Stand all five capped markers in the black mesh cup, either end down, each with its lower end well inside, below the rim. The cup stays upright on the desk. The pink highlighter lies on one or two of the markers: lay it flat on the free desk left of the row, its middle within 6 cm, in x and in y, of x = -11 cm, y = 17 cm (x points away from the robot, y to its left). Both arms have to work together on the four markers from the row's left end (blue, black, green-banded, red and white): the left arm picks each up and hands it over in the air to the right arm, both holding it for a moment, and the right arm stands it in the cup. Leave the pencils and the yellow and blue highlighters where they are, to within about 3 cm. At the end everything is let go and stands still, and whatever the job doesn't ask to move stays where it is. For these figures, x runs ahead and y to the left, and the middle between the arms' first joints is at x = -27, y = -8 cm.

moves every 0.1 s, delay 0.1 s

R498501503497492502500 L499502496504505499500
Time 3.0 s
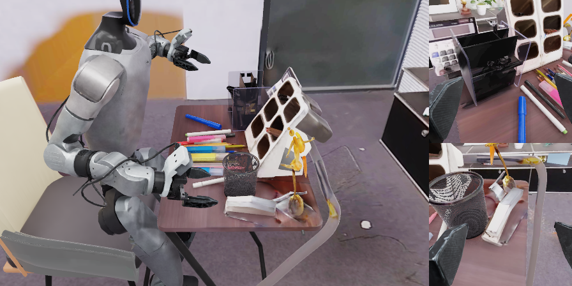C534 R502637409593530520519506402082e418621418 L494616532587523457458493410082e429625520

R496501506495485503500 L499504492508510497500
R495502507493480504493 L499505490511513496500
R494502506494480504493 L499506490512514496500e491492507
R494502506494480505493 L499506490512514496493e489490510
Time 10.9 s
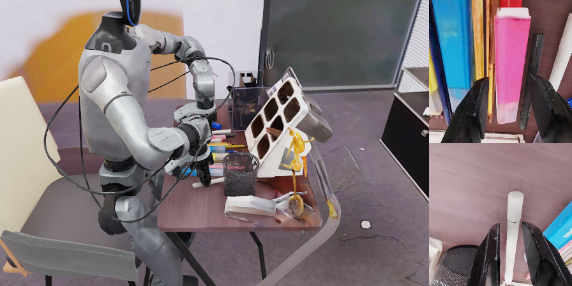C534 R496661439513599504470500595019e474602399 L496658487501600501483500599034e482601531

R495503499500499501481 L497500499500501501477
R495503500500499501490 L498500499500501501488
R495503499500499502490 L498500499500500501488
R495503499500500502490 L498500499500500501488
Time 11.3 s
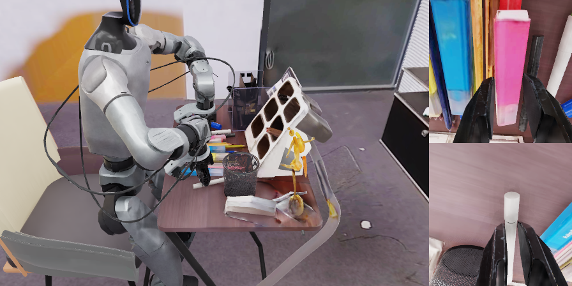C534 R496661439513599504469500595010e474601398 L496658488500600501483499599023e482601531

R494488499502500502490 L499491499
R492474499505500502490 L499483499
R492464505513499503490 L499480504499503500490
R498460510520500503490 L499482510499505500490
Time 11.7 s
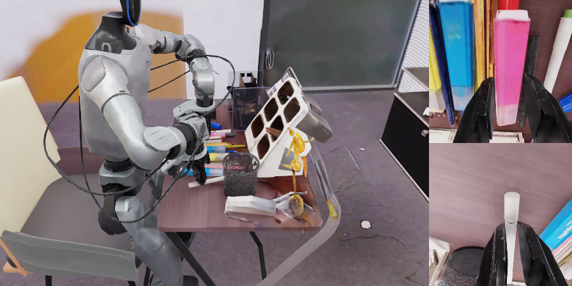C534 R492656437510599508469495595010e472598395 L495654488499600501484499599023e482598532

R499459512524499503490 L498489517500508500490e495478512
R499459513524499503490 L497495518499510500490e493478512
R499459513525500502490 L495500521500511501490
R498459512525500503490 L493503521500511502490
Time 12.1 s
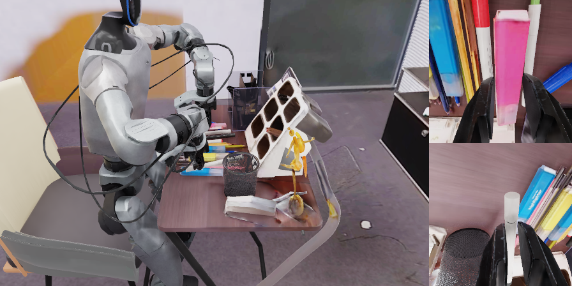C534 R491643440505594534471469590010e467591389 L495651495500600501493499600023e479592536

R500460509524503504490 L497502523500511501490
R502462509523505505490 L499501524500511500490
R505466506521509507490 L498502525500511500490
R506469505519512508490 L498502524501510500490
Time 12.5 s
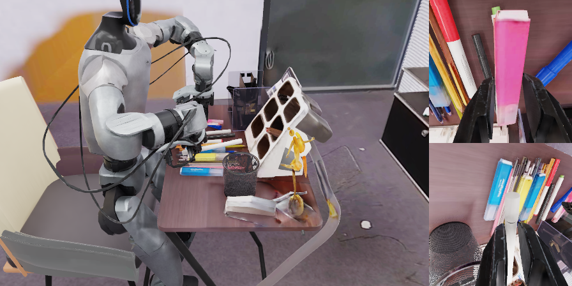C534 R490632442500582557478445581010e462586386 L494651502499600500506501600023e475587540

R508472503517515509490 L497502525501510500490
R509474503516516509490 L498502525501510500490
R510475503516516509490 L498502526501510500490
R510476502515517509490 L499502526501510500490
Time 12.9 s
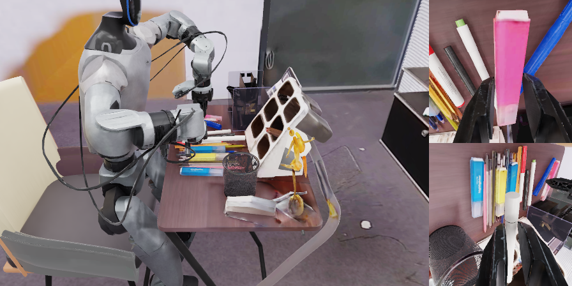C534 R491625442501572570500430572010e459583385 L492651510499600500518501598023e471584542

R510476501515517510490 L498502527501510500490
R510476501515517510490 L498502527501510499490
R511476501515517510490 L499501528502510499490
R511477500514517510490 L499501528502510499490
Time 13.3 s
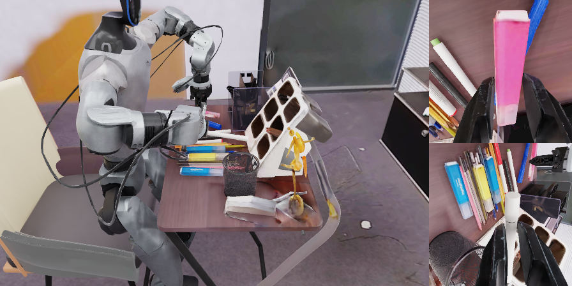C534 R493619442507561579522422559010e456580384 L491651518499600498530502595023e468582543

R511477500514517511490 L499501528502510500490
R511477499515517511490 L499502530502509500490
R511477499515517510490 L500503529502509500490
R510477499515517510490 L500505530503509499490
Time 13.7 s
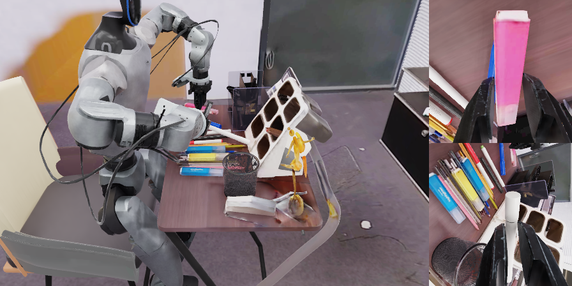C534 R495614441515551585544420540010e453577384 L490652526498600497542503591023e465580544

R508482500510512506490 L501503522503506499490
R508484500509511506490 L501507517503504499490
R508484500509511506490 L499511513
R508484499509511506490 L499513513502502500490
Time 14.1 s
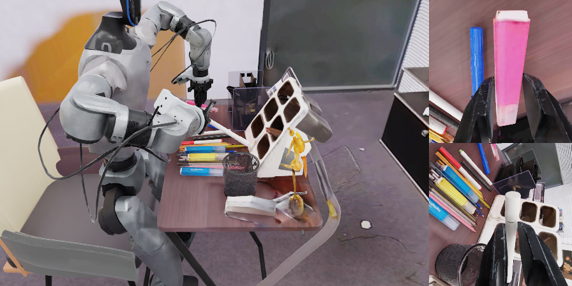C534 R496609441522544587556421525010e450574384 L490654531498600499548502588023e464579545

R507486500508510505490 L500512509
R507488499507508504490 L500511507
R506489499506507503490 L500509506
R506490499505506502490 L500508507
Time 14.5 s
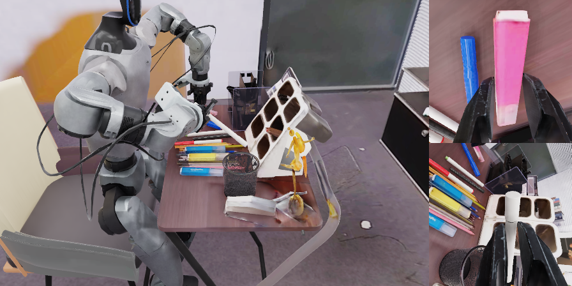C534 R497606441527539588562423514010e449572384 L490657531499600498549502587023e464581545

R506491499504506502490 L500508507
R506492498504505502490 L499508506
R506492498504505502490 L499507506
R505493498503505501490 L499505506
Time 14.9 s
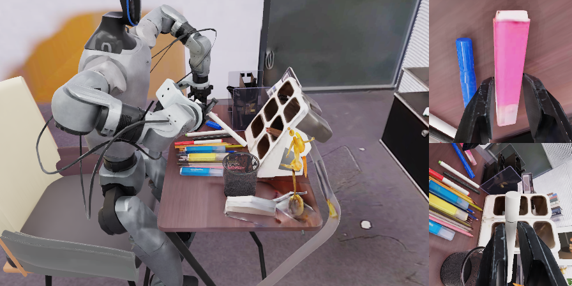C534 R498605441530536588565425509010e448570384 L490659531498600498549503587023e465582545

R505494499502504500490 L499504507
R504495499 L499503506
R505495499 L498502506
R504496499 L498502506
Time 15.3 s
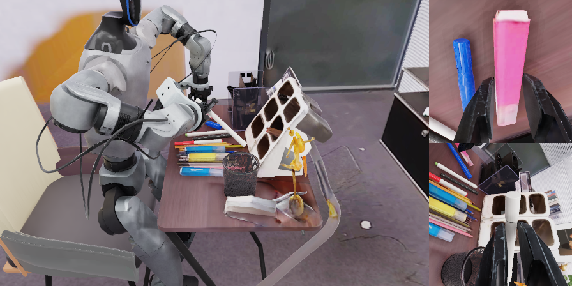C534 R498604441531536588566425507010e448570384 L490660531499600498549502587023e465582545

R504496498 L498502506
R504497498 L499501506
R503497499 L500500504
R502498500 L500500502
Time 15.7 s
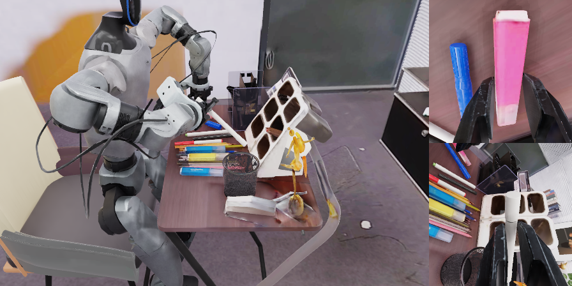C534 R499604441532535588566425505010e448570384 L490660532499600500549501587023e465582545

hold
hold
hold
L499500500500500500514
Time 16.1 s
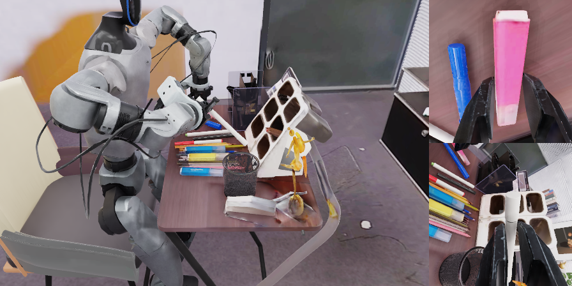C534 R499604441533535588566425505010e448570384 L490660533499600500549501587023e465582545

L499500500500500500511
L500500500500500500507
hold
hold
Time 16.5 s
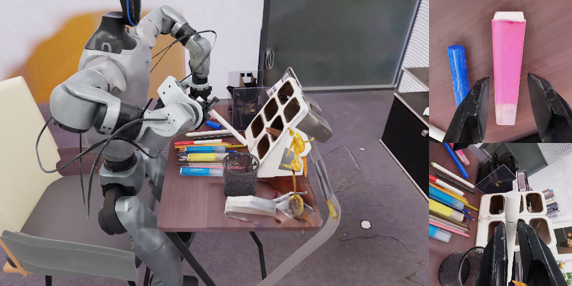C534 R499603441533535588566425505010e448570384 L490660533498600500549501587033e464582545

hold
R504499498505505504490 L500495499
R508498497509510509490 L500491499
R511498495512515512490 L500488499
R511499495513516513490 L500487497
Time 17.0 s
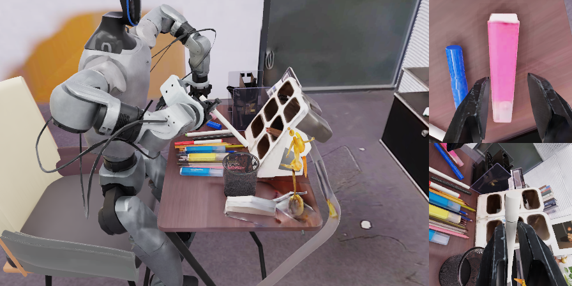C534 R502602440539530587571430493010e448570384 L490658534499600501549499587033e464581545

R511500495513516513490 L501488494
R511500495513516513490 L501489491
R511500494513517513490 L502492488
R511500494513517513490 L502495487499501500500
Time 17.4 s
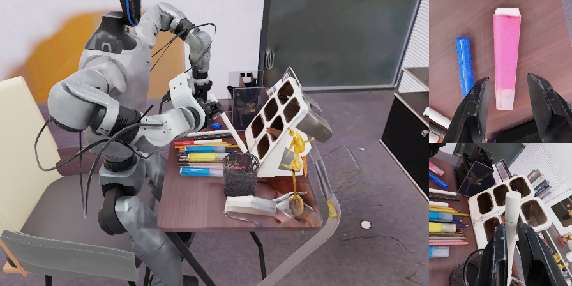C534 R506601439552523582576444468010e447569385 L490655532499600501548499587033e464580545

R511501494513516513490 L502498486
R510501494513516513490 L502499484499502500500
R510501494513516514490 L502499484
R510501495513516514490 L502499483498502500500
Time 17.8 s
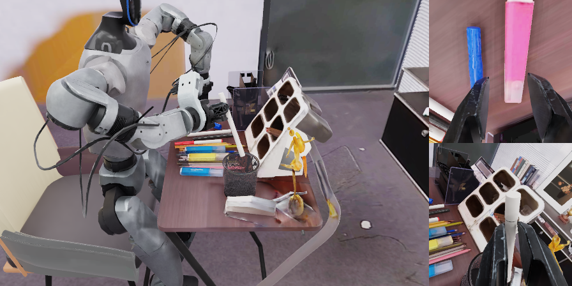C534 R510600437564519574575462446010e446569385 L491654528499600502550499587033e465581544

R510502495513516513490 L503499484498502500496
R510501495512515513490 L503499484
R506501497508510508490 L502499488
R505501497507509508490 L501499489499501501500
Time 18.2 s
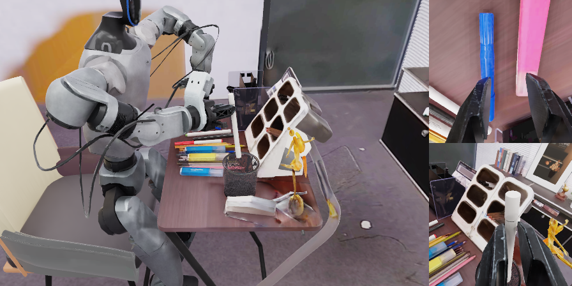C534 R514601435574519565567481429010e446568385 L492655524499600501551500586029e468582544

R505500497507509507490 L502499489
R506500498507509507490 L502499489499502500500
R503500499504505504490 L501499492
R503500500504504504490 L501499493
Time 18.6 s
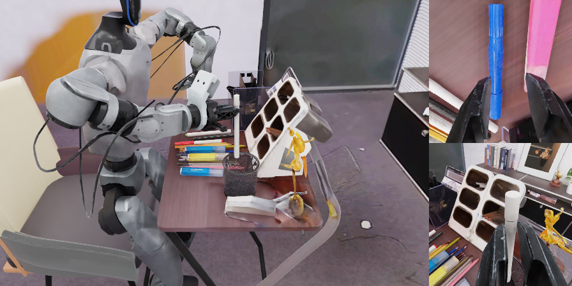C534 R516601434579520558561492421010e446568385 L492655522499600502552499585029e469583543

R503499499504505504490 L502499491
R504499499505507505490 L502499490
R504499499505507505490 L501499490
R503500500504505504490 L500499492
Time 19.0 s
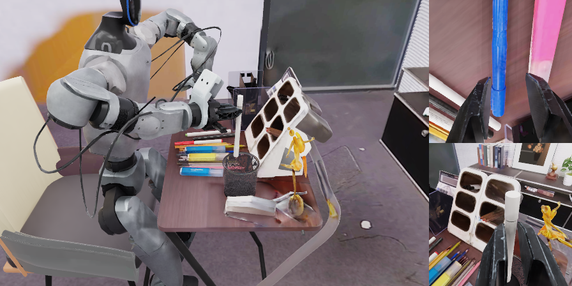C534 R518600433582522553554501416010e447568385 L493655520500600501553499585029e470584543

R501500501502502502490 L500499494
L500499496
L500499496
L500499496
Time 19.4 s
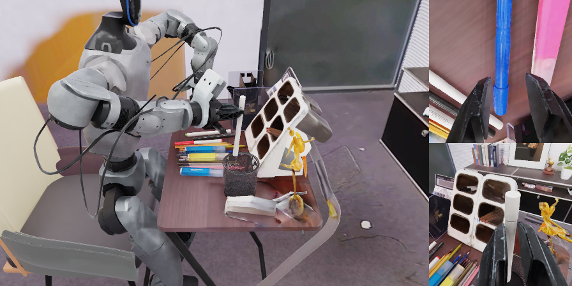C534 R518601433583522551552504415010e447569385 L493654519499600501553499585029e470584543

R499499501 L500499496
L500500497
hold
hold
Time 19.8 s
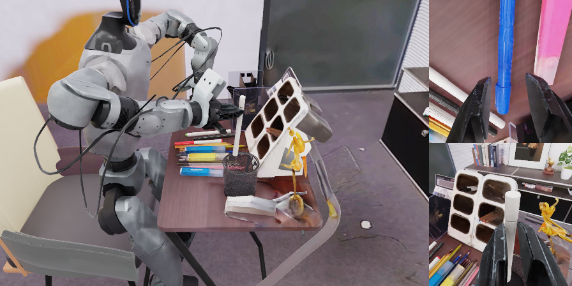C534 R518601433583522552552504415010e447569385 L493654519499600501553500585029e471584542

hold
hold
hold
hold
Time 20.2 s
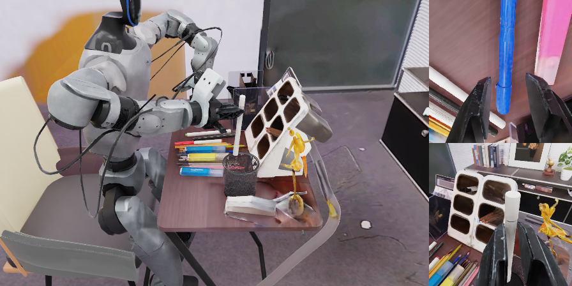C534 R518600433583522552552503415010e447569385 L493654518499600500553500585029e471584542

hold
R501512500500500502490 L500503500500502500500
R502522501499500503490 L501507499500503500500
R504532500498500505490 L501510500
R504536498497501505490 L501511502
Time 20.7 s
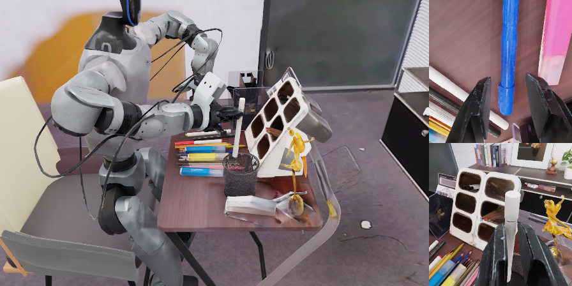C534 R518605434582523553553505415010e449573384 L493656517498600500555501583029e471585542

R503535498497501505490 L500510503
R503532498497501505490 L500509502
R502523499498500504490 L500506502
R501519499498500503490 L500505502
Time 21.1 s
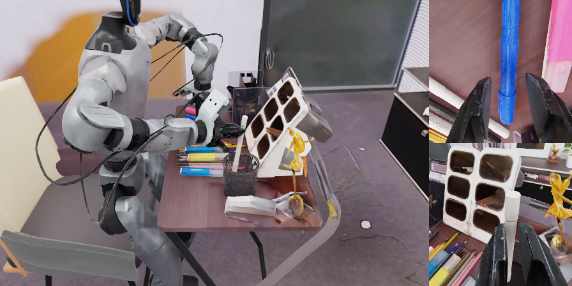C534 R520616434581529552552506415010e451580383 L493659518499600500555501583029e472587542

R501517500 L500505502
R501517500499500503490 L500506502
R500513500 L500504502
R500510500 L500504502
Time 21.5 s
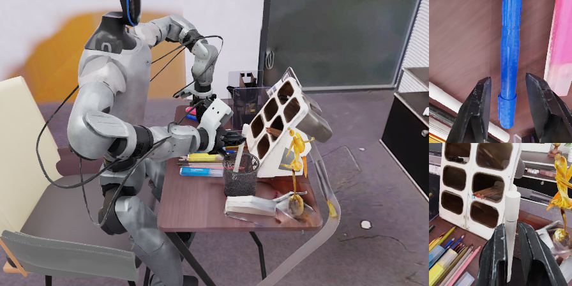C534 R520621434580531551552506415010e452584383 L493660518499600500555501584029e472588542

R500508501 L499504502
R500509501 L499505502
R500508501499500502490 L499505502
R500506501 L500504502
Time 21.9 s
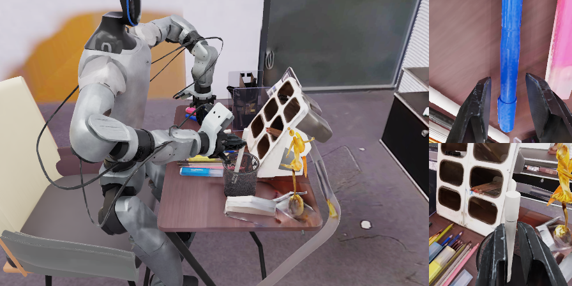C534 R520623434580532551552506415010e453585384 L493661518499600500555501584029e472588542

R499506501 L500502502
R500506501 L499502502
R500505501 L499502502
R500503501 L499502502
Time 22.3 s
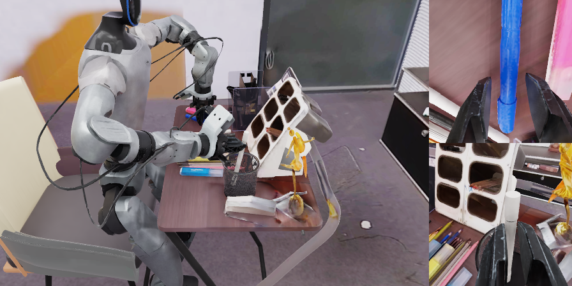C534 R520625434580533551552506415010e453586384 L493661518499600500555501584029e472588542

R500502501 L499502502
R499501502 L499502502
R499501502 L499502502
R499501502 L499502502
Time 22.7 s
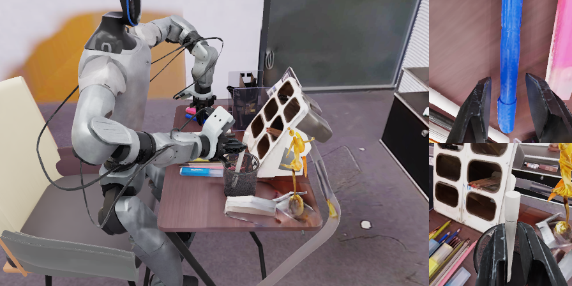C534 R520625434580533551552506415010e453587384 L493661518499600500555501584029e472588542

R499500502 L499502502
L499502502
L499502502
L499502502
L499502502
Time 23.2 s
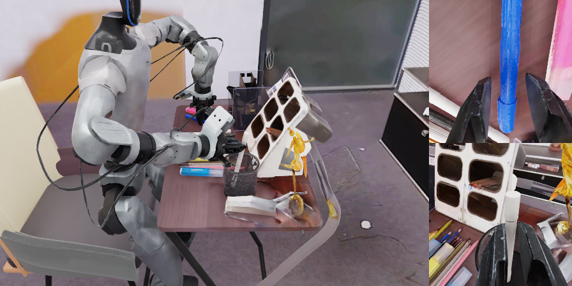C534 R520625434579533551552506415010e453587384 L493661518499600500555501584029e472588542

L499502502
L499502502
L499502502
R500500500500500501522 L499502502500501500471
R500500500500500501522 L499502502500501500471
R500500500500500500516 L500500500500500500486
R500500500 L500500500500500500487
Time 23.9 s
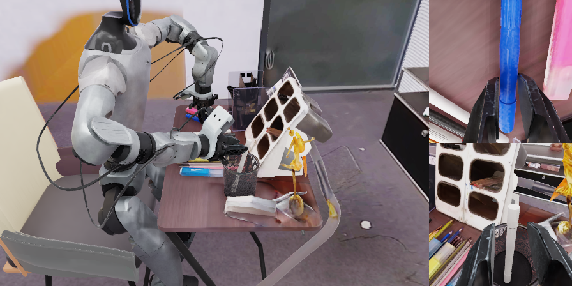C534 R520625434579533551552506415030e453587384 L493661518499600500555501584014e472588542

L499500500500500500487
hold
hold
hold
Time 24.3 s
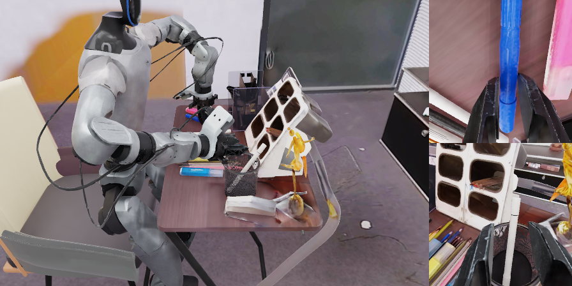C534 R520625434579533551552506415031e453586384 L493661518499600500555501584014e472588542

R493496495 L499488500500499501490
R486493491 L499475499499498502490
R481489492501498498500 L500471489496494507490
R480487497502496495500 L500476480492490512490
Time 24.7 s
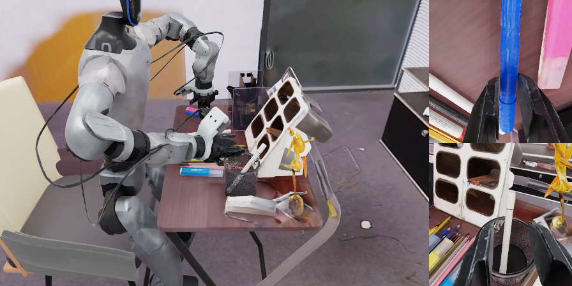C534 R516624431580534550551506414031e450583383 L494655517498600499553502585014e473586541

R482488503502494490500 L500482473490486515490
R484491508502493487500 L500485474490484516490
R487494511502492486500 L499486473489484516490
R488497511502492486500 L501486473489484516490
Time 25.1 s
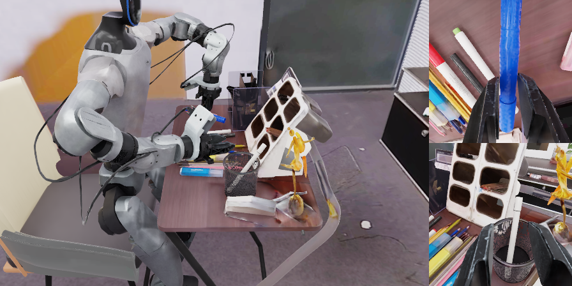C534 R511620433580521557558502418031e447583383 L495649507482597485535521591014e478585538

R489498511501493486500 L502486473489485515490
R489499511501493486500 L502486472489485515490
R489500511501493487500 L503485473489485515490
R489501511501492487500 L503485471489485515490
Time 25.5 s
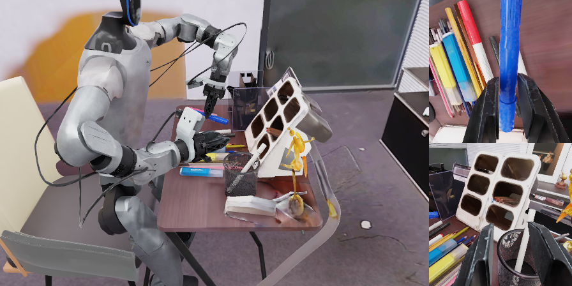C534 R508619437577506563564494423031e447590383 L496645498470590469514536592014e484585534

R489501511500492487500 L504485471489484515490
R489500511500492487500 L505484471489484515490
R489499511501493487500 L507484471489484514490
R489500511501493487500 L507484471489484514490
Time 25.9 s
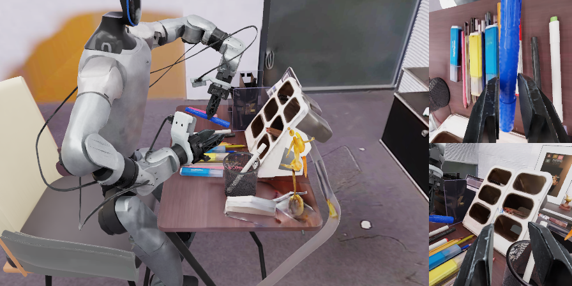C534 R505619441572493569568485428031e447597385 L498640488462579452490548587014e487585530

R489500511501493487500 L507484471489484514490
R489500511501493487500 L508483471489484514490
R488501511501492487500 L508483471489484514490
R488501510501492487500 L509482470488483513490
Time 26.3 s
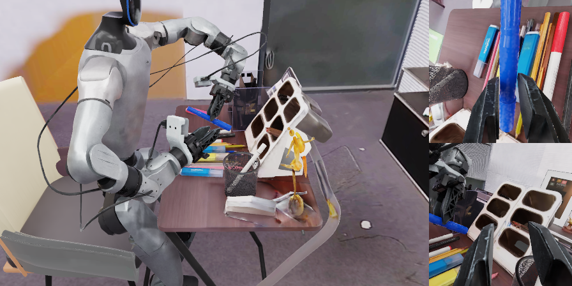C534 R502618445563479574570475433031e447604388 L499636478460565436465554577014e490586527

R488501510501492487500e498520512 L509482470488484513490
R489500511501493487500e499520513 L508482469488484514490
R492501506500496491500 L506487479492490509490
R492502506499496493500 L505489482493491508490
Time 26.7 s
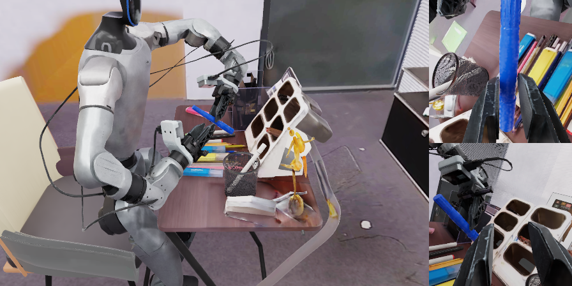C534 R499618448554469578571466438031e447610392 L502631469464552422445555562014e490587526

R492501506500495493500 L505489482493491508490
R492501508501495493500 L505488480492490509490
R495501505500497495500 L504491486495493505490
R495501504500497496500 L503492488496495504490
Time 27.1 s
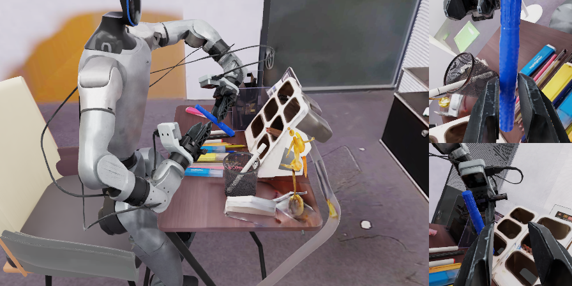C534 R497618450548464580570461440031e448613394 L503629464468543416434554553014e490587526

R496500504500497496500 L503492489496495504490
R496500505501497496500 L504491489495495504490e499504502
R496501504501497497500 L503492491496496503490e499504502
R496501503500498497500 L504491491496496502490
